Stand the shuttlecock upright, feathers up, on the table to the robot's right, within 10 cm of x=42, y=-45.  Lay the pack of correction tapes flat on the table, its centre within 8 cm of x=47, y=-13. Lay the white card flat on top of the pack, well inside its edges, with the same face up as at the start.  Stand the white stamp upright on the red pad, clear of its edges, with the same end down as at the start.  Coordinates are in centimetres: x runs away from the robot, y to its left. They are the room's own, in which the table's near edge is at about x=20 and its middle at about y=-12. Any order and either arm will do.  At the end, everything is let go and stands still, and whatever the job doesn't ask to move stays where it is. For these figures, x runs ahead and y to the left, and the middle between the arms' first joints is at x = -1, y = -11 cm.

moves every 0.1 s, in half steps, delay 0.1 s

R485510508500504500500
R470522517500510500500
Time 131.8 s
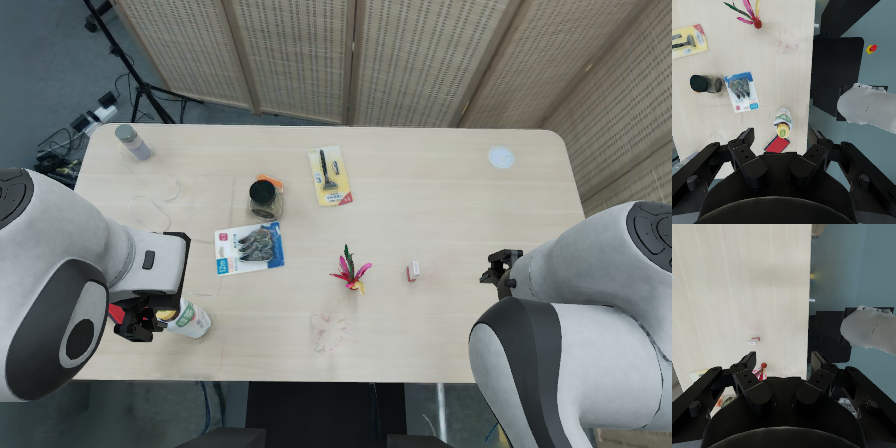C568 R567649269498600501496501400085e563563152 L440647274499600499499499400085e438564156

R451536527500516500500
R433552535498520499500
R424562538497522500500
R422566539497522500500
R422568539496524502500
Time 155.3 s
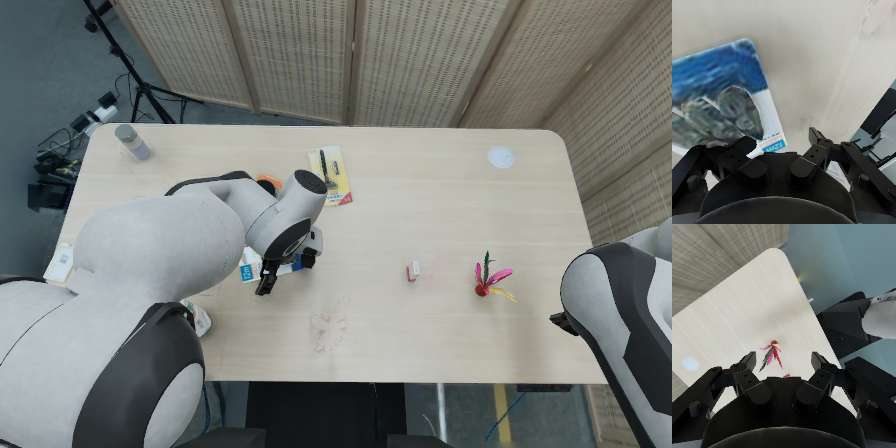C568 R605659276500600500449500414085e561557172 L464722299460586467503466406085e453579247

L585538483498494499500
L585542480497494497500
L586542481497494497500
L585542480496494499500
L586544478496492499500
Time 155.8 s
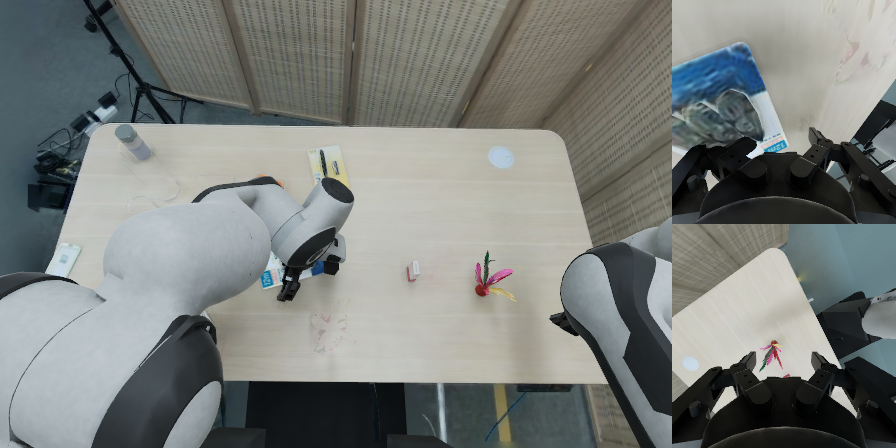C568 R605659276500600500449500414085e561557172 L478722296460586469503467406085e458580246

L586546478496492499500
L586548478494492498500
L581548479493494499500
L568548481493494499500
L560552482493494499500
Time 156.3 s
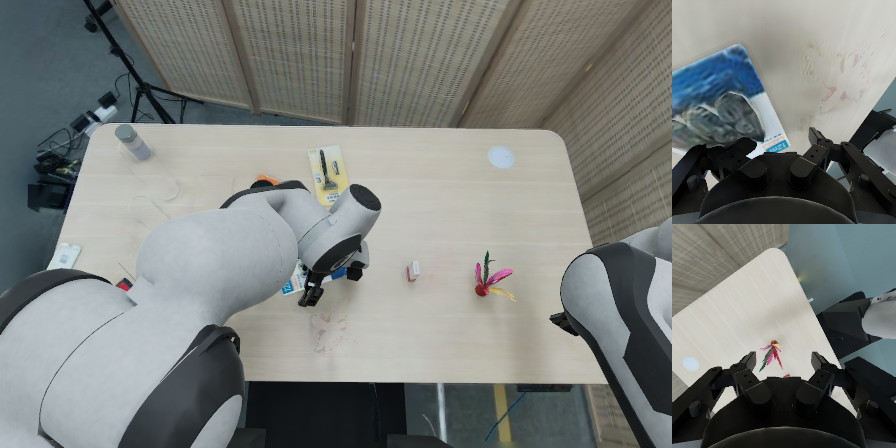C568 R605659276500600500449500414085e561557172 L489722293460586469503468405085e462581246

L554552483494492498500
L548552483494492498500
L545554483493492496500
L541552485493494496500
L540554484493494496500
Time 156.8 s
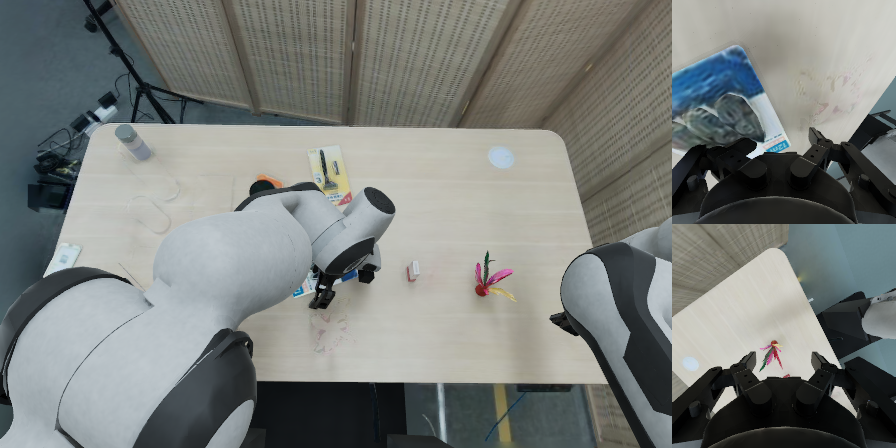C568 R605659276500600500449500414085e561557172 L494722292460586469504468405085e464582246

L543550484494494498500
L544552482494494498500
L543552484493494499500
L536552486491494498500
L529552488491494498500
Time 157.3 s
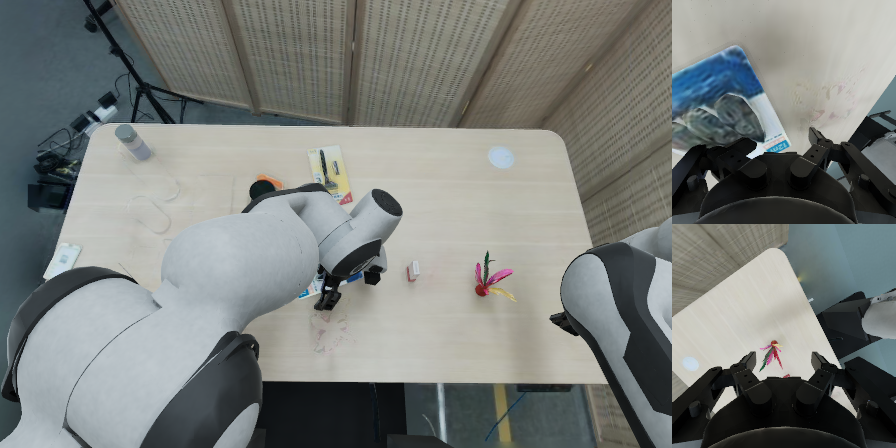C568 R605659276500600500449500414085e561557172 L497722291460586469503468405085e465583246

L526552488493492496500
L523554488493494496500
L500500500500500500500
hold
hold
hold
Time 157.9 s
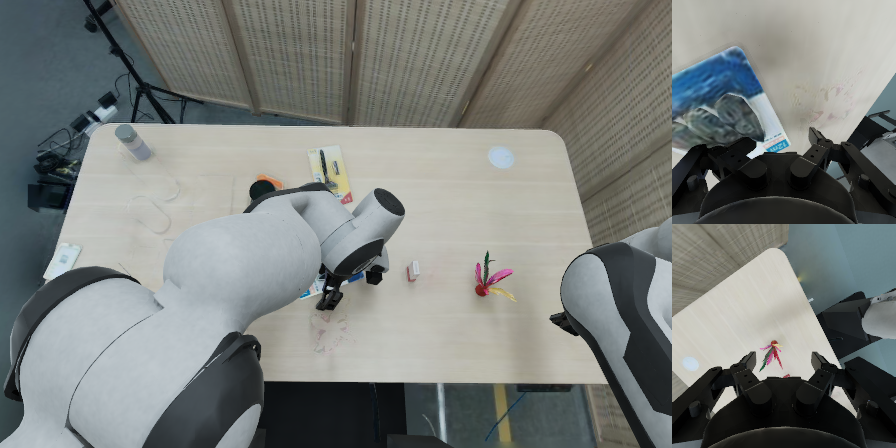C568 R605659276500600500449500414085e561557172 L497722292460586469503468405085e465583246

L498506499
L500506497
L500506497
L500506497
L500506497
L500506497
L498506499
L498504499
L500504500
L499504502
L499504502
L499504502
L500504503
L500504503
hold
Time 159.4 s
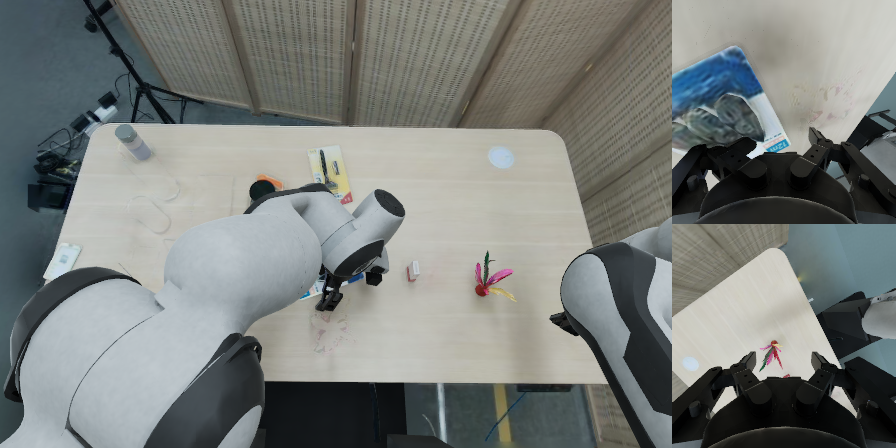C568 R605659276500600500449500414085e561557172 L497722291459586469504468405085e465582246

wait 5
L502502501
L504502501
L504502501
L504502501
L504502501
L504482501
L504462501
L506434502501498498500
L509408502503496500500
L516398503507480501500
L524396502513468500500
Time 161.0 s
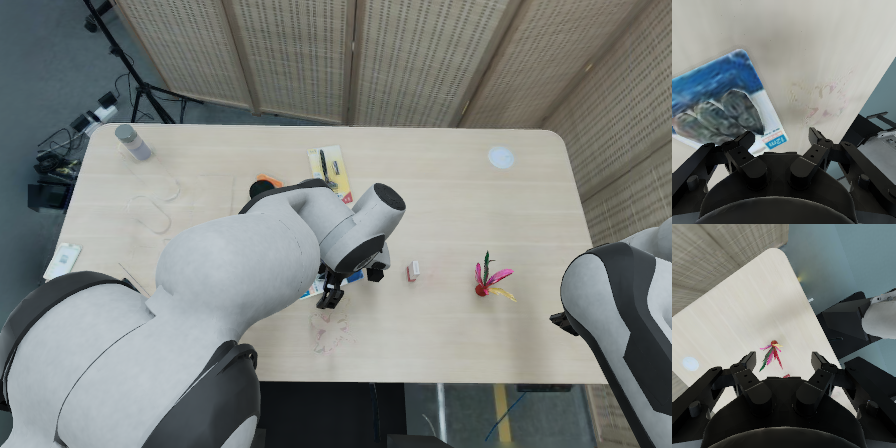C568 R605659276500600500449500414085e561557172 L499714292463587468508469405085e464579243

L533402501517456501500
L536410501520450501500
L548422502519448503500
L560430503519448503500
L563444503519446503500
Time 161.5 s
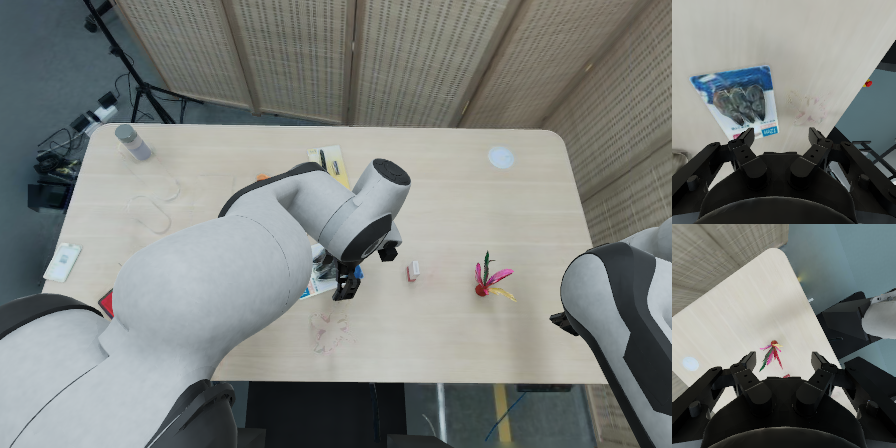C568 R605659276500600500449500414085e561557172 L506702294473591469532478408085e463574237

L560456503519446503500
L556468505520446504492
L555474510521446502492
L559480513523444501491
L561482515524444499500
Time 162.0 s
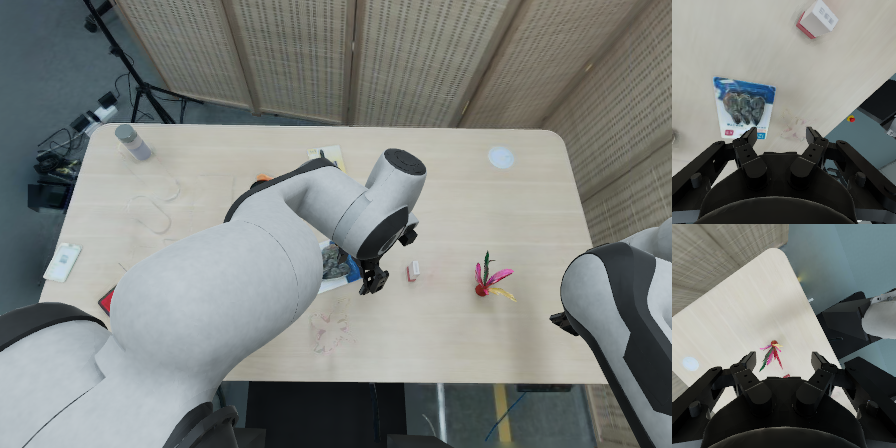C568 R605659276500600500449500414085e561557172 L518698295482594471560487421076e464573235

L565482516524444499494
L570484517523444498500
L572484517523444498494
L574488518523444498500
L574490518521444500493
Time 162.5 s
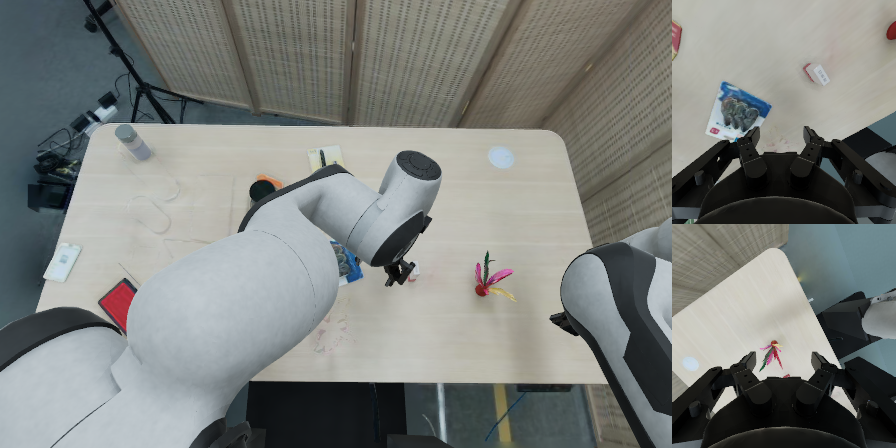C568 R605659276500600500449500414085e561557172 L530697297492598479583495444066e467573234

L571494518521444500500
L568498518520444498493
L564502520521444497500
L563504522521446497495
L559504521520450498500
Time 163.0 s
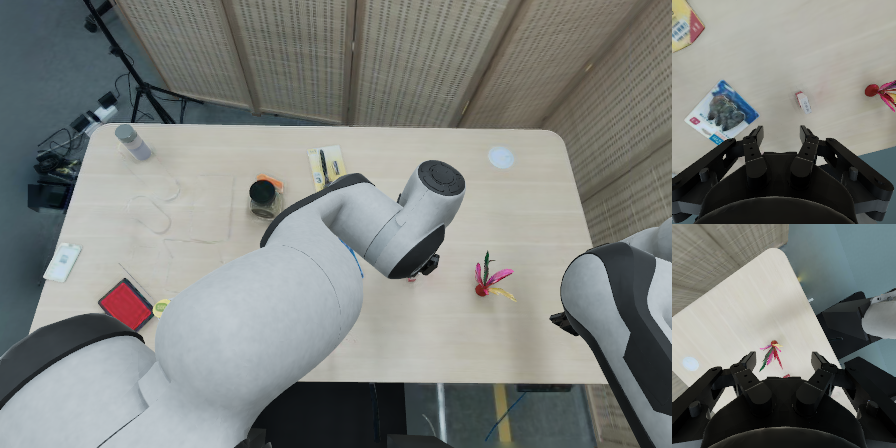C568 R605659276500600500449500414085e561557172 L543697300499600491597499476056e471574232

L544502516514462499500
L538506517513472500500
L533508517510478501500
L529508519510482501500
L527508520510486501500
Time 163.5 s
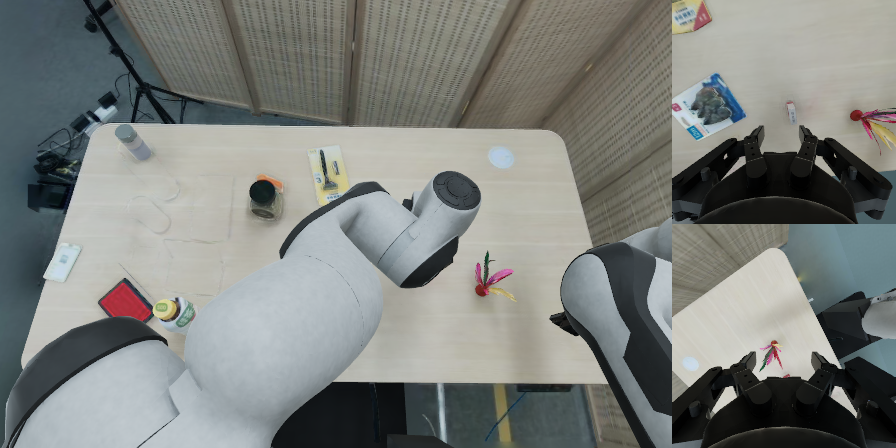C568 R605659276500600500449500414085e561557172 L549698300500600495600499492055e475576232

L526508519510488501500
L524506518510488501500
L526506516510488501500
L523504517509488502500
L518502515509492502500
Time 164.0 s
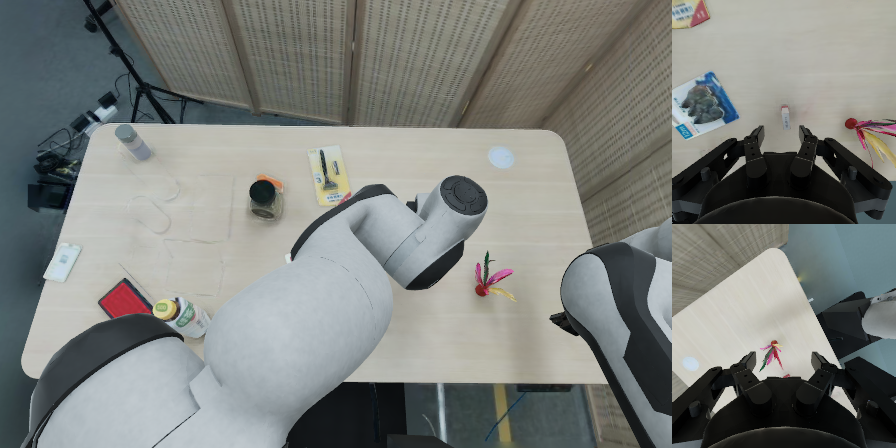C568 R605659276500600500449500414085e561557172 L552700301501600497600499497055e476577232

L514500514507494501500
L510498513507496501500
L507498514506496502500
L505498512506496502500
L507498511506496502500
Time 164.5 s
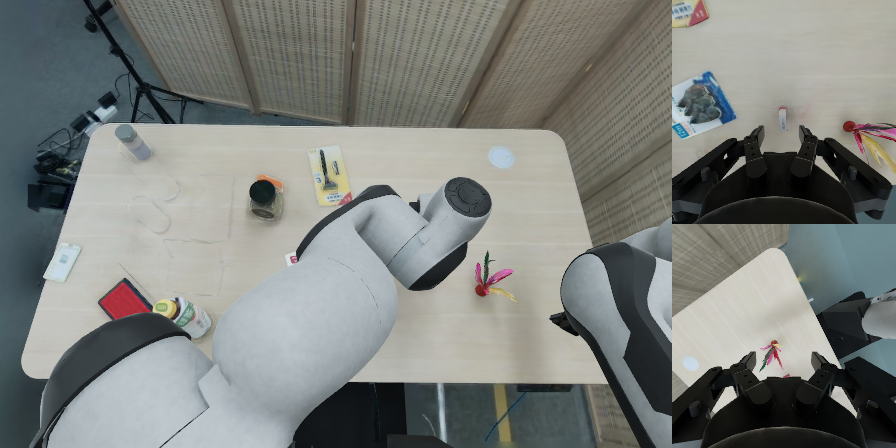C568 R605659276500600500449500414085e561557172 L553700301501600497600499498055e477578232

L505496510506496502500
L505496510504496501500
L505496510504496501500
L505496510504496501500
L505496510504498501500
L505496510504498501500
L505496510504498501500
L505496510504498501500
L505496510504498501500
L506496508504496501500
L506498505
L506500502
L504502498
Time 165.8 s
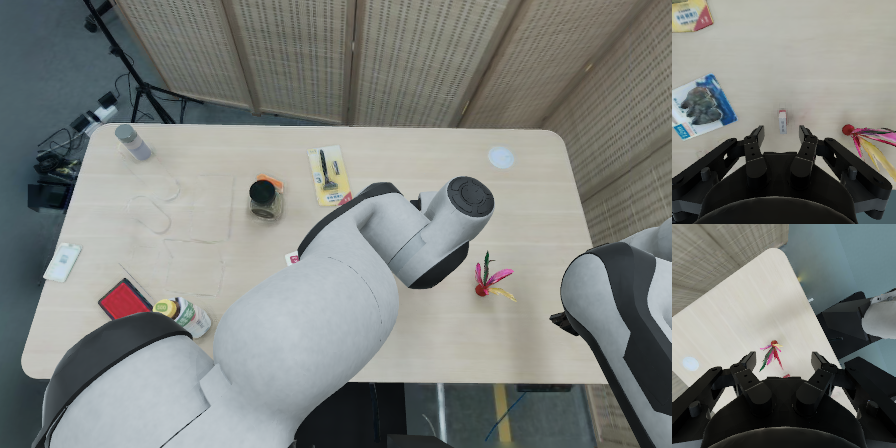C568 R605659276500600500449500414085e561557172 L553699303500600499600500499055e477578233

L504502498
L504500498
hold
hold
hold
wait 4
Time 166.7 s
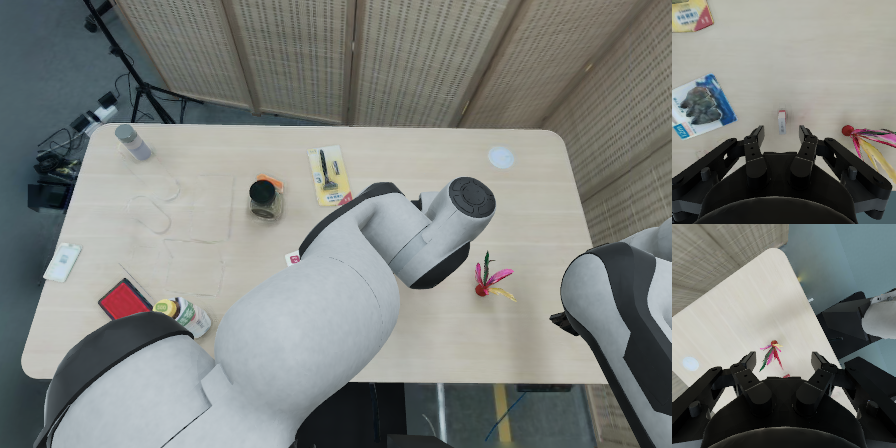C568 R605659276500600500449500414085e561557172 L553699303500600500600500500055e478579233

hold
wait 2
L500512500500494500500
L503524500500488500500
L503536500500488500500
L504544498500490500500
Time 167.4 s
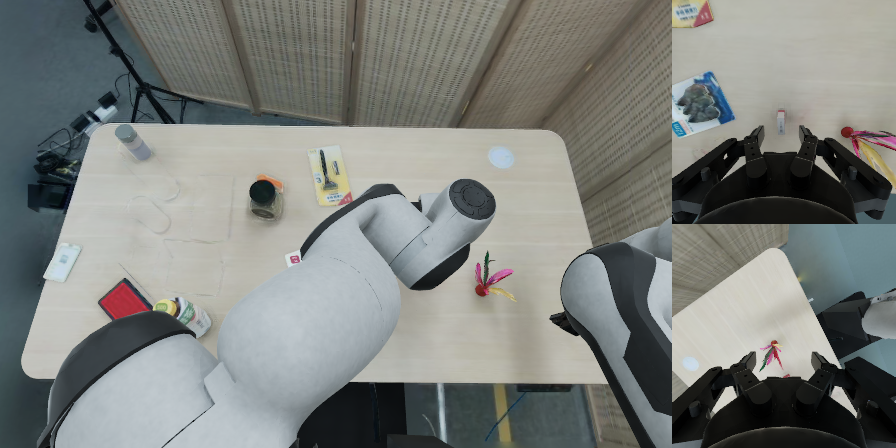C568 R605659276500600500449500414085e561557172 L554702303500600500600500504055e478579233

L503534500500494500500
L501530498
L502524501
L500520503
L500514503
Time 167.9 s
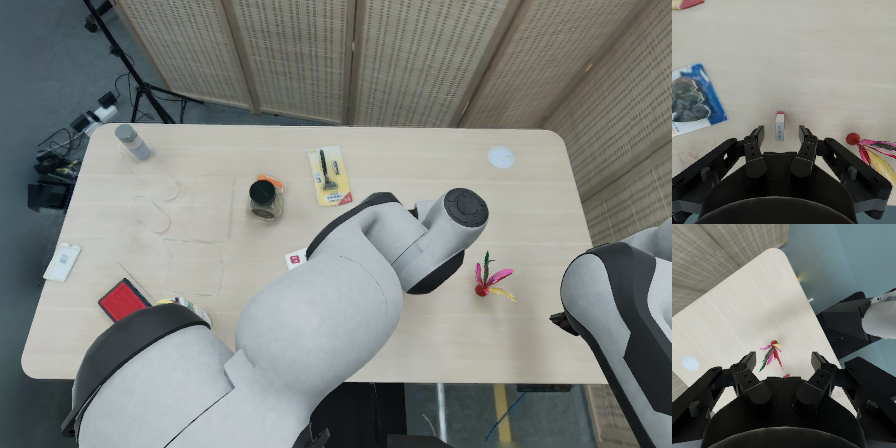C568 R605659276500600500449500414085e561557172 L554708302501600499600500506055e480582235

L500514503
L499516504
L499516504
L499518504
L497512503502500501490
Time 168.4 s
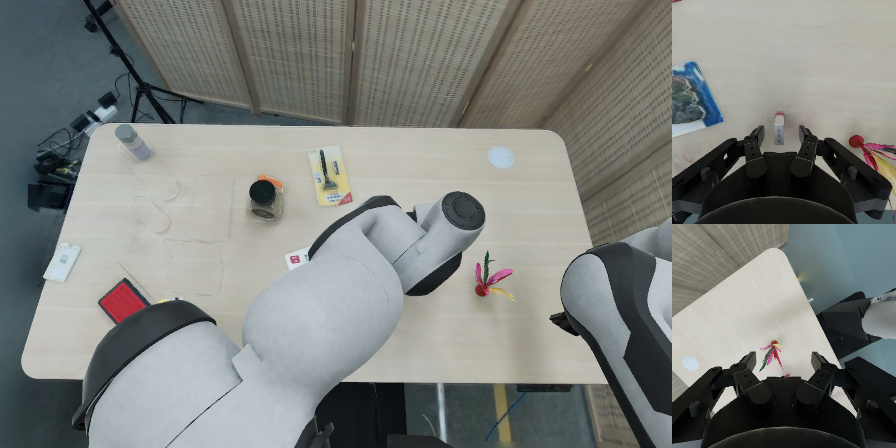C568 R605659276500600500449500414085e561557172 L554711302501600499600499506055e481583236

L499506504502500501490
L499502504502500501460
L499498504502500501460
L497498503502500501460
L497498503502500501466
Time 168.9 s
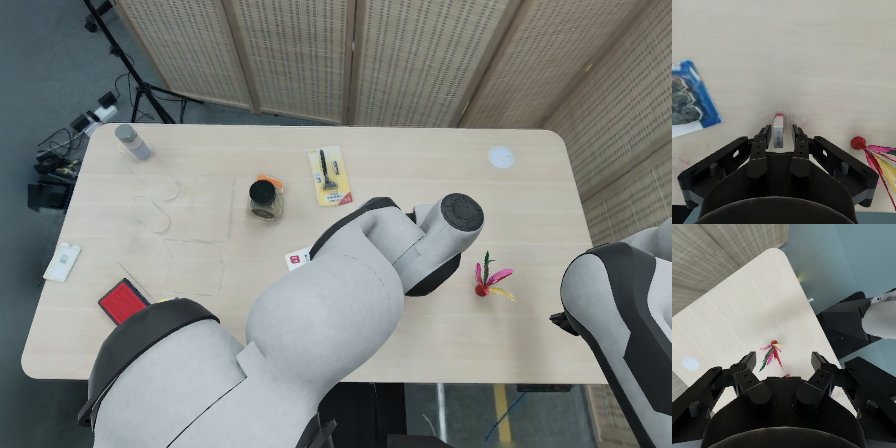C568 R605659276500600500449500414085e561557172 L555712302501600499600499506020e481584236

L497498503502500501476
L497498503502500501484
L496500502502500501487
L496500502502500501487
L496498502502500501487
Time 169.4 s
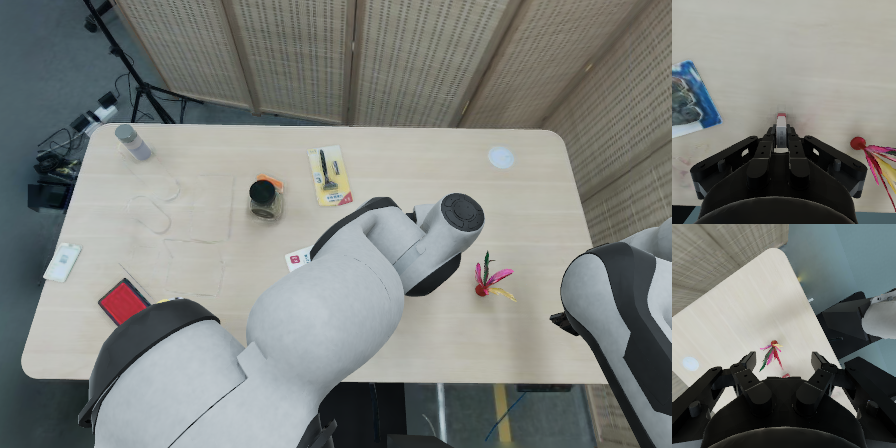C568 R605659276500600500449500414085e561557172 L555712302501600499600500506013e481584236

hold
hold
hold
hold
hold
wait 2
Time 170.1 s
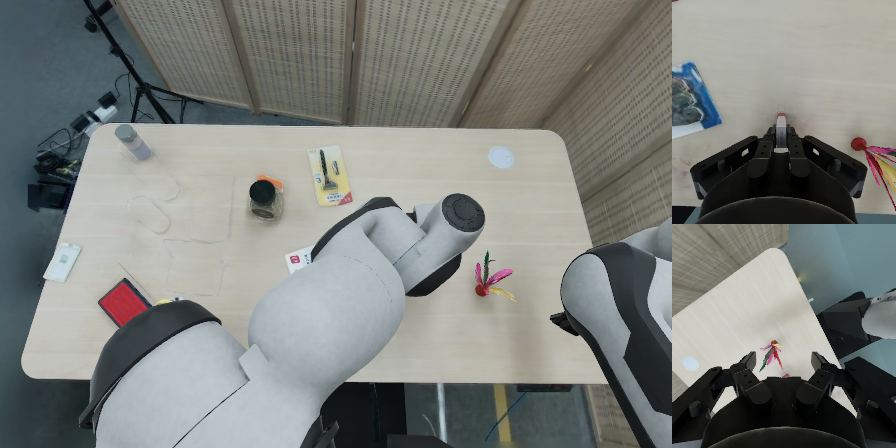C568 R605659276500600500449500414085e561557172 L554711302500600500600500506013e481584236

hold
L498478499500496500490
L498458499
L491430498500492500490
L483410496500488500490
L455410491496486502490
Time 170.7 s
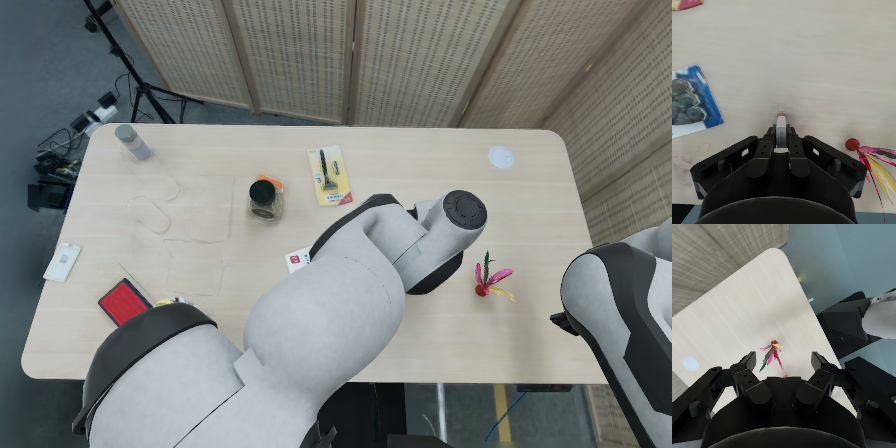C568 R605659276500600500449500414085e561557172 L555706304501600502600498510013e480581234

L430418483495486503490
L407442477493486502490
L394462474493486502490
L385476471492486501490
L385480471493486499490
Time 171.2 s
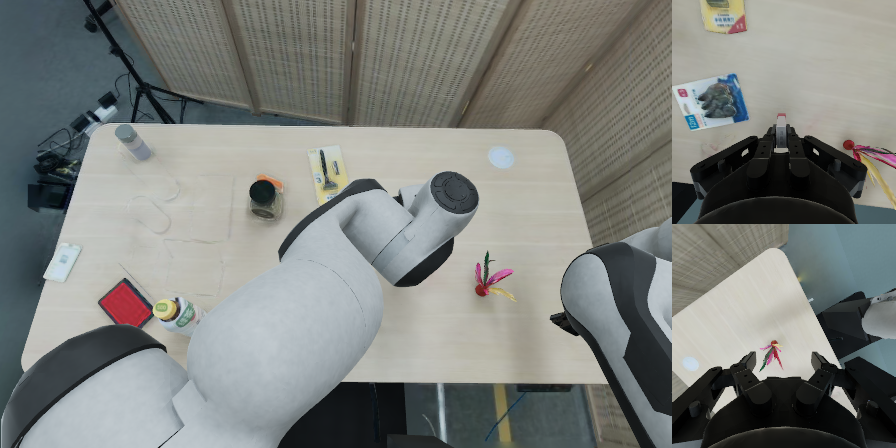C568 R605659276500600500449500414085e561557172 L542696306499600503598500518013e473574229

L390482472493488496490
L394480476495488496490
L397480476497490495490
L399480477497492495490
L399480477497492495490
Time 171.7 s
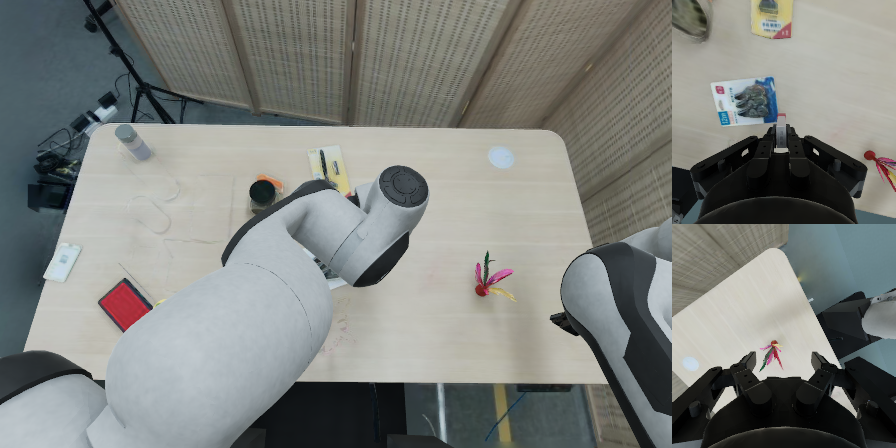C568 R605659276500600500449500414085e561557172 L521694306497600502596502528013e464567224

L400480479497492495490
L400480479498492493490
L402480480498494493490
L402482480498494493490
L402482480497494495490
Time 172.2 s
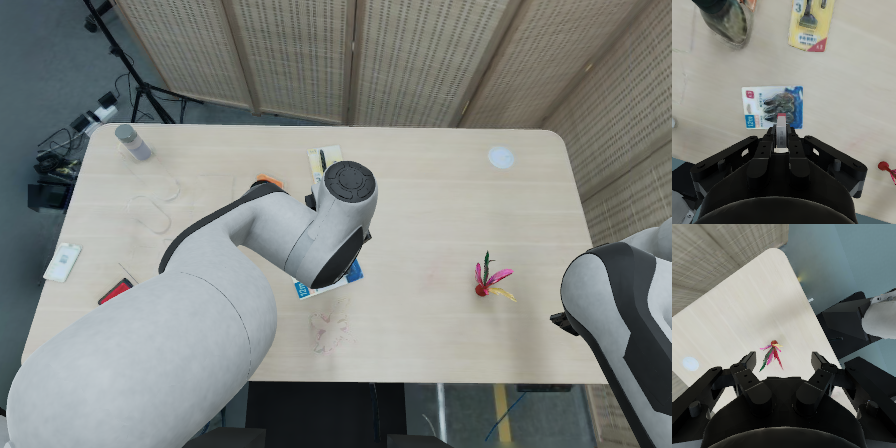C568 R605659276500600500449500414085e561557172 L504691306497600501594502535013e457563220

L403482478498492493490
L405482480498492493490
L405482480498492493490
L406482481498494493490
L406484481498494493490
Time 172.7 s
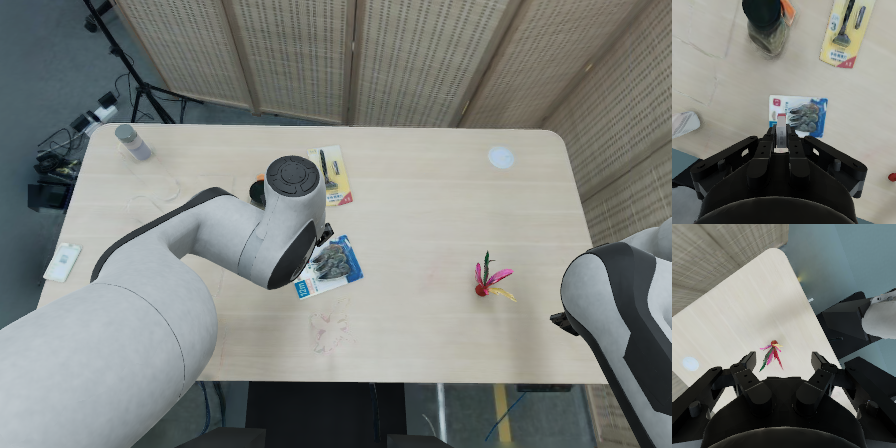C568 R605659276500600500449500414085e561557172 L486689306497600501591502542013e450560215

L408484482498494493490
L408484482500492494490
L408484482500492494490
L408484482500494494490
L406484484500494494490
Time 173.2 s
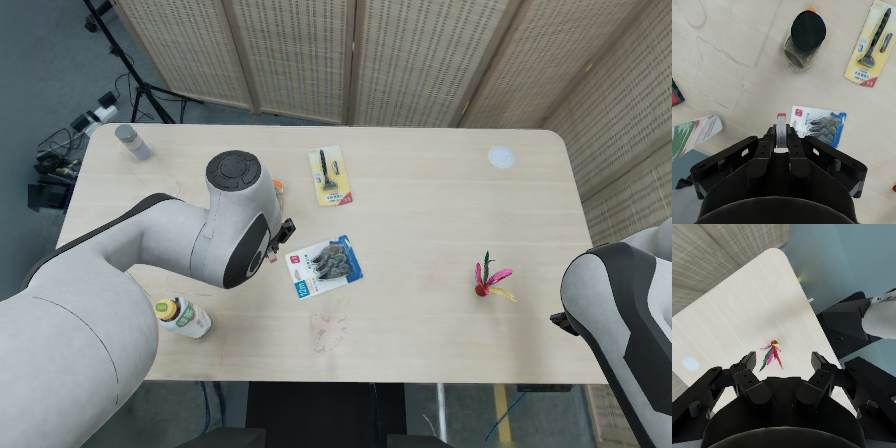C568 R605659276500600500449500414085e561557172 L466687306499600500587501549013e444558211

L405484483498494496490
L405484483500494497490
L406484481500494497490
L406486478498496499490
L406486475498496499490
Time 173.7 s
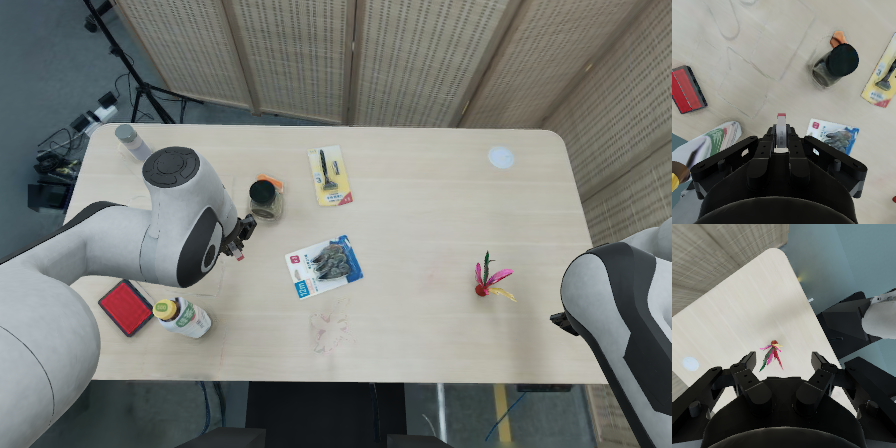C568 R605659276500600500449500414085e561557172 L448685306499600501583500556013e439557207

L405488473498496499490
L405488467497494497490
L406490463497494497490
L409490460497494497490
L410492455497496497490
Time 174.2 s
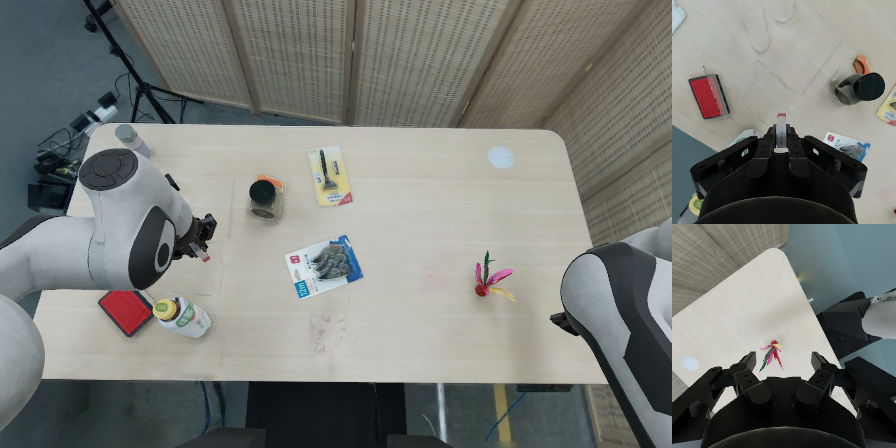C568 R605659276500600500449500414085e561557172 L430684304499600501578500563013e435557204

L412494452497496497490
L412494449497496497490
L415496446497496497490
L416496445497494497490
L418498442498494499490
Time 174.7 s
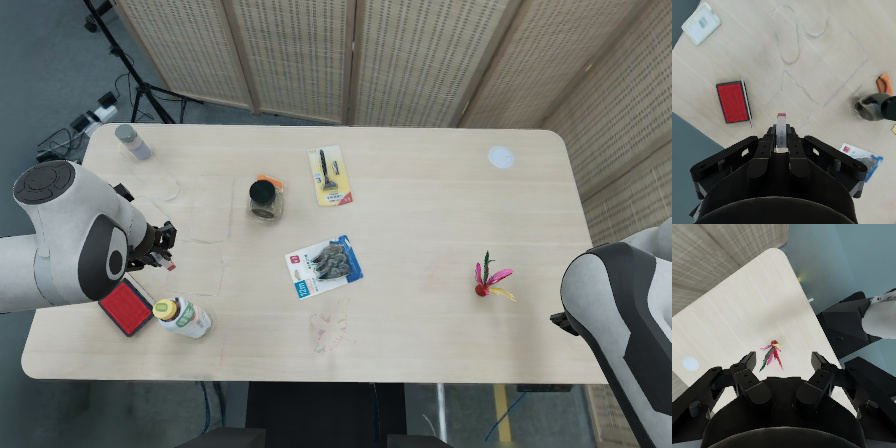C568 R605659276500600500449500414085e561557172 L412684298499600501573500568013e432557200

L420498440498494499490
L422500437498496499490
L425502437500496497490
L431502439500496497490
L439502446
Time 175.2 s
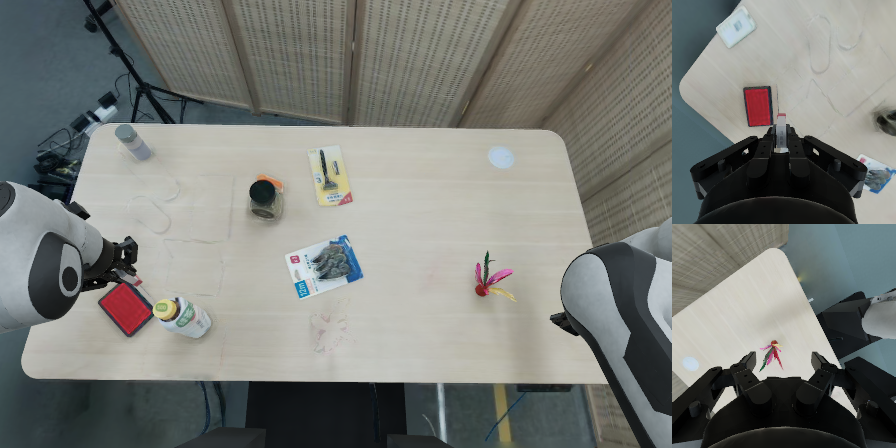C568 R605659276500600500449500414085e561557172 L398685290499600500568501573013e430556197

L451502453500498497490
L470500467
L479500472
L482500475
L482500475501504498490
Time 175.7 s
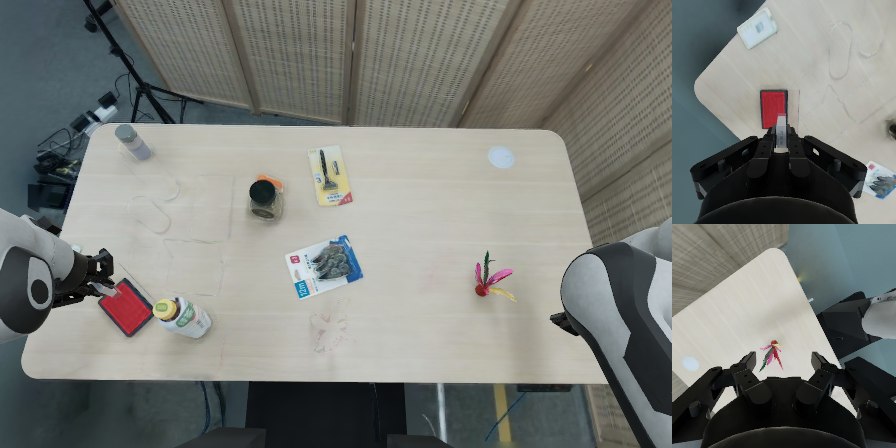C568 R605659276500600500449500414085e561557172 L390686285500600499566501575013e429556195

L482500475
L482500475
L482500477501502498490
L484500479
L486500480
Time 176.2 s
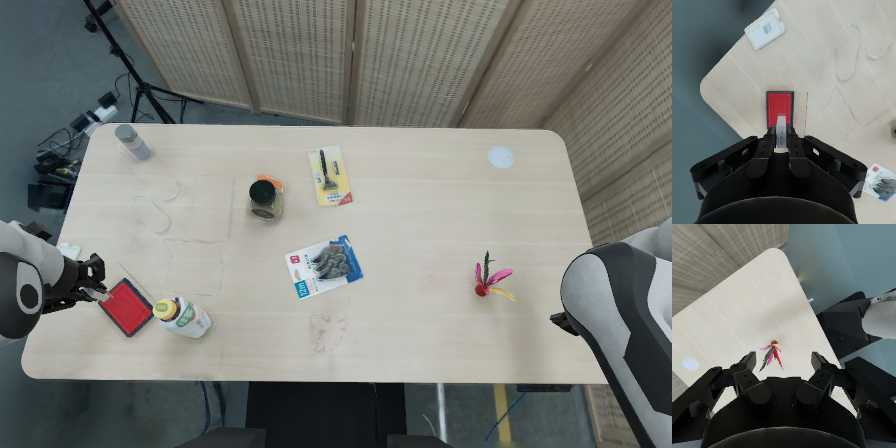C568 R605659276500600500449500414085e561557172 L386686282500600499564501577013e428556195

L491500482
L494498485
L498498487503506500490
L500498487503506500490
L502498488503506500490
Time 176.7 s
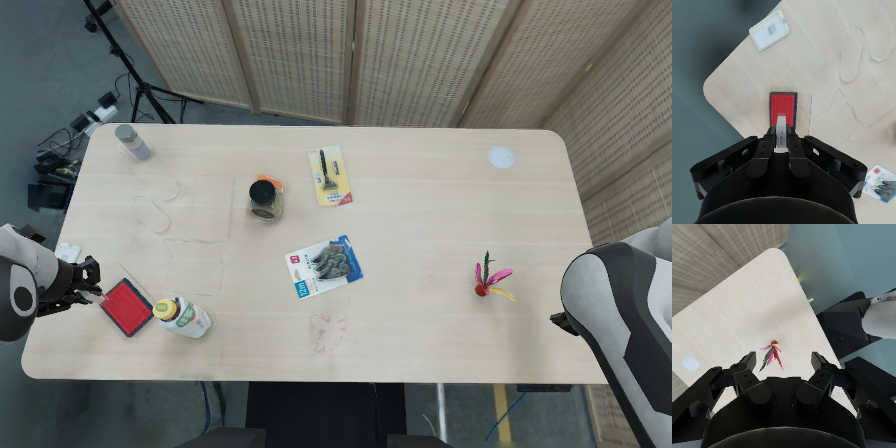C568 R605659276500600500449500414085e561557172 L385686281500600499564501577013e428556195

L502498488
L502498488
L502498488
L502498488
L502498488
L503498490
L504498493
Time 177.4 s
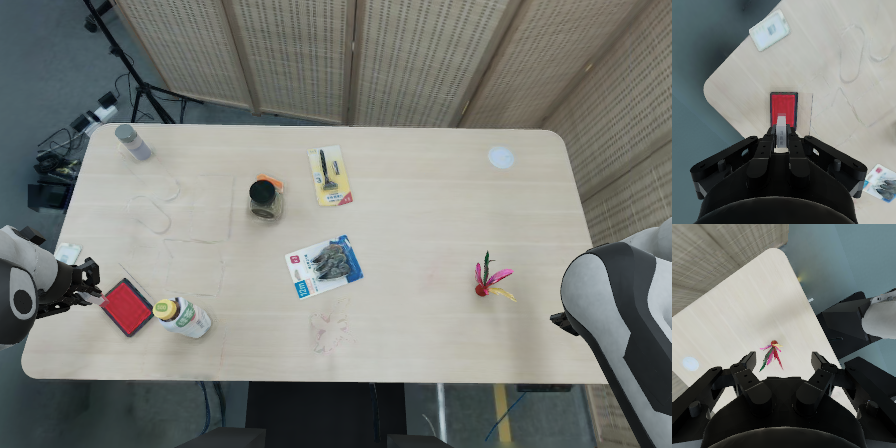C568 R605659276500600500449500414085e561557172 L385686280500600500565500576013e428556194

L504498498
L504498501
hold
hold
hold
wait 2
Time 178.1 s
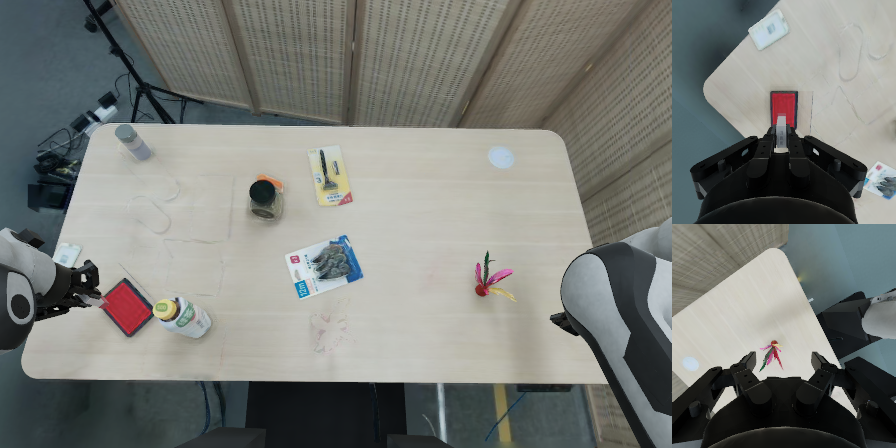C568 R605659276500600500449500414085e561557172 L385686280500600500566500575013e428556192

hold
hold
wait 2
L499516502
L500532503
L500556503498498499490
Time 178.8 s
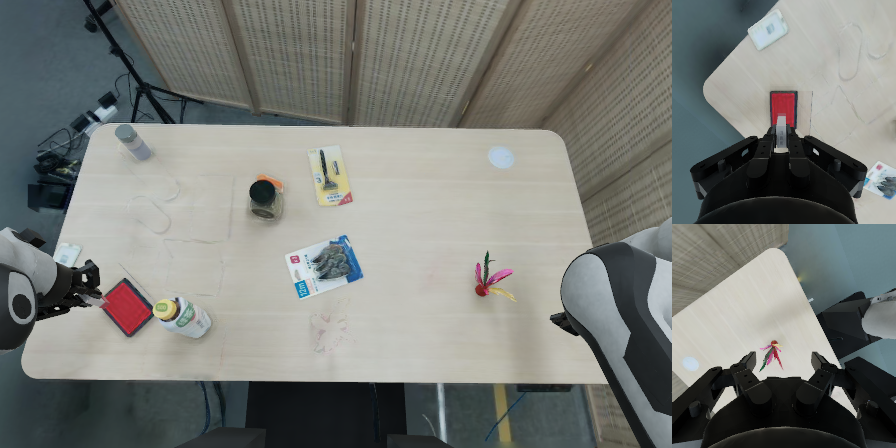C568 R605659276500600500449500414085e561557172 L385686280500600501566500575013e428557194

L500576506498496499490
L499584507
L498582509
L498562509
L498552512
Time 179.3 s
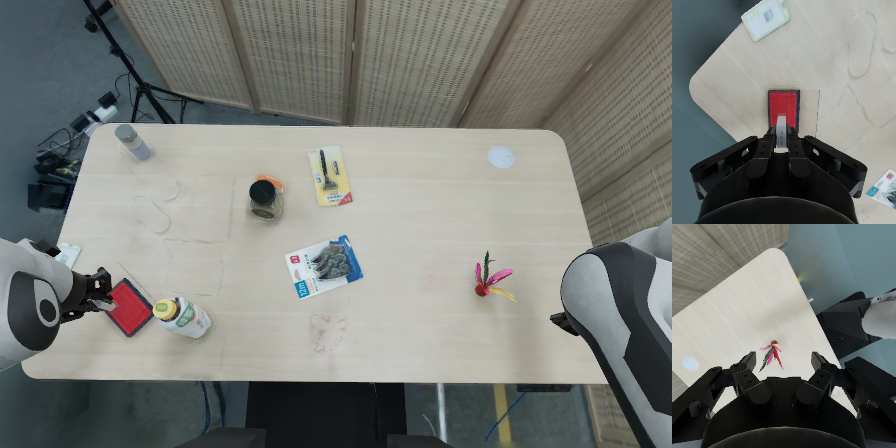C568 R605659276500600500449500414085e561557172 L386698279500600501565499576013e428557203

L500544513
L501540514
L501532514
L501530514
L501528514
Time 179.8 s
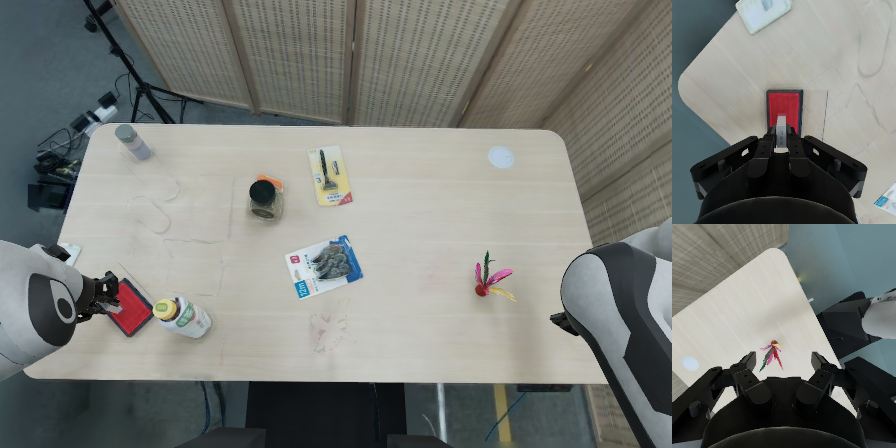C568 R605659276500600500449500414085e561557172 L386703279500600501565499576013e428559210

L501528514
L500530513
L500530513
L500528513
L500522513
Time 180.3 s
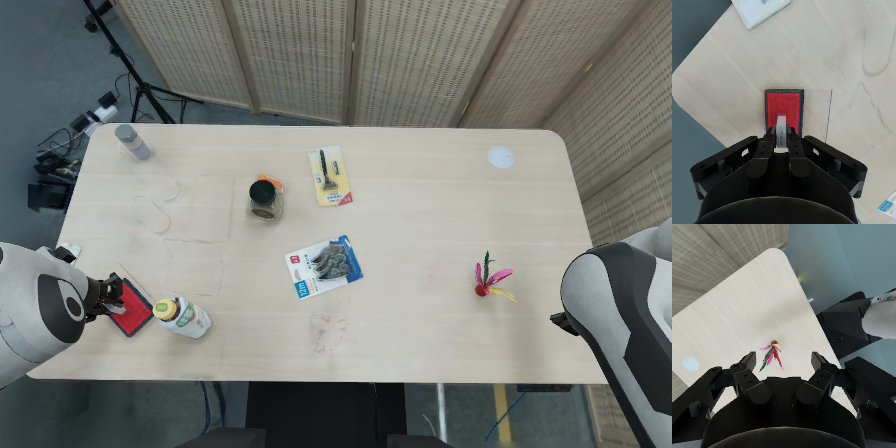C568 R605659276500600500449500414085e561557172 L386707279501600501565499576013e429560213

L497516513
L497510513
L496508515
L496508515
L496508515
L496508515
L497508513
L497508513
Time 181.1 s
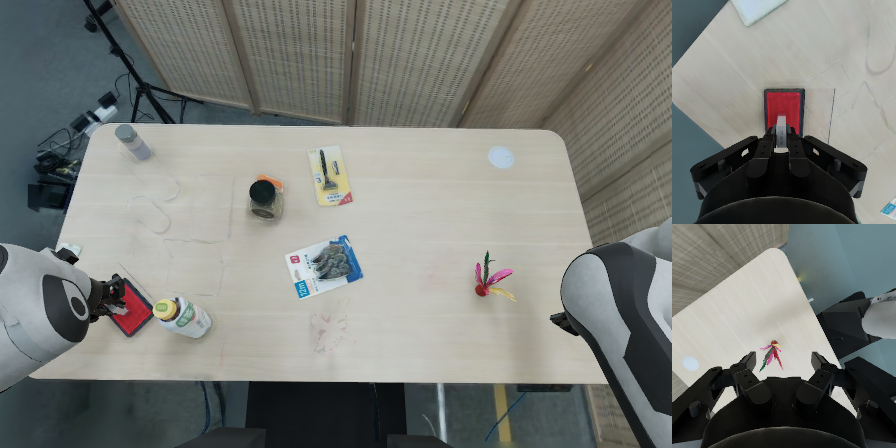C568 R605659276500600500449500414085e561557172 L386708279501600501565499576013e429560215

L497508513
L500506513
L500506513
L501506511
L501506511
L501506511
L501506511
L501506511
